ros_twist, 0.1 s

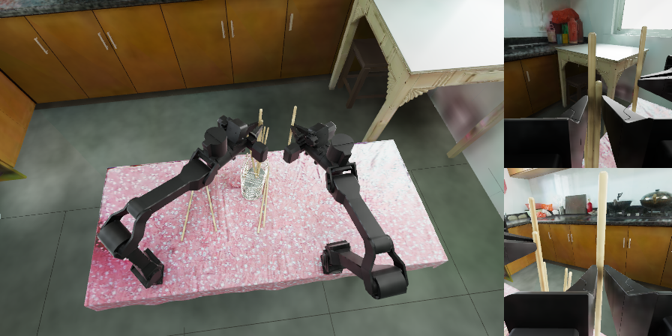R 374 -188 316, 85 52 -9, 52 -85 -7, 5. L 381 -73 325, 69 -72 -10, -72 -70 4, 12. Camera -123 -29 989, 47 -2 -88, -6 -100 -1

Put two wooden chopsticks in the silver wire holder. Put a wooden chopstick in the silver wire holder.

right_twist: {linear: {x: 0.000, y: 0.000, z: 0.000}, angular: {x: 0.00, y: 0.00, z: 0.00}}
right_gripper: {position: 0.000}
left_twist: {linear: {x: -0.007, y: -0.001, z: -0.056}, angular: {x: 0.00, y: 0.00, z: 0.00}}
left_gripper: {position: 0.010}
